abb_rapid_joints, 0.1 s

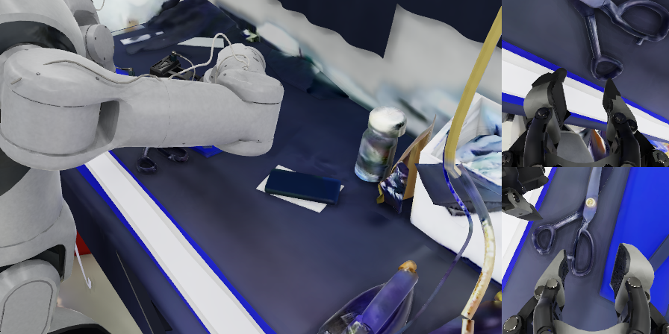R joints -9 -78 -10 -65 -33 -51 19, 385 113 98, -26 65 -72, 93 36 -1, 51. L joints -22 -51 56 -127 -106 21 31, 277 155 63, 18 -16 -97, 58 -78 24, 37. Camera -190 -849 865, 50 60 -63, 77 -63 1
T_ROB_R: MoveAbsJ [-8.9,-77.6,-9.6,-65.0,-33.4,-50.7,18.9], vmax, fine, tool0;
T_ROB_R: g_MoveTo 50.6;
T_ROB_L: MoveAbsJ [-21.8,-51.3,55.6,-126.8,-106.1,21.3,31.2], vmax, fine, tool0;
T_ROB_L: g_MoveTo 37.0;

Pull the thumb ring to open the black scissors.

T_ROB_R: MoveAbsJ [-4.8,-75.2,-9.0,-69.4,-27.2,-50.6,24.0], vmax, fine, tool0;
T_ROB_R: g_MoveTo 80.1;
T_ROB_L: MoveAbsJ [-26.9,-49.1,57.2,-127.8,-102.7,27.1,27.5], vmax, fine, tool0;
T_ROB_L: g_MoveTo 54.2;
